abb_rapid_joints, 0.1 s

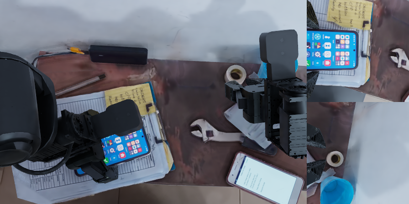R joints -19 -28 19 -120 -107 69 -83, 441 -128 94, 55 11 -83, 20 -98 0, 25. L joints -43 54 -52 -136 74 89 12, 299 140 38, 14 -24 -96, -93 -37 -4, 81. Camera 163 39 775, 32 2 -95, 6 -100 0
T_ROB_R: MoveAbsJ [-19.4,-28.2,19.2,-120.1,-107.5,69.4,-82.7], vmax, fine, tool0;
T_ROB_R: g_MoveTo 24.9;
T_ROB_L: MoveAbsJ [-43.1,54.0,-51.7,-136.2,74.4,89.2,11.7], vmax, fine, tool0;
T_ROB_L: g_MoveTo 80.8;

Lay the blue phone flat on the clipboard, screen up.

T_ROB_R: MoveAbsJ [-25.0,-28.0,23.9,-112.9,-108.4,68.0,-81.7], vmax, fine, tool0;
T_ROB_R: g_MoveTo 24.4;
T_ROB_L: MoveAbsJ [-49.3,55.0,-62.1,-134.7,68.2,86.0,4.9], vmax, fine, tool0;
T_ROB_L: g_MoveTo 39.3;
